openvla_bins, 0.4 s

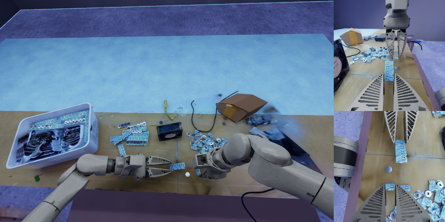R 149 274 686, -21 53 82, -6 -84 53, 25. L 11 255 692, 92 15 36, 7 85 -53, 26. Camera 759, -4 -53 -85

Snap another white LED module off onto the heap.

128 128 130 129 128 127 86 128 128 128 128 128 128 0
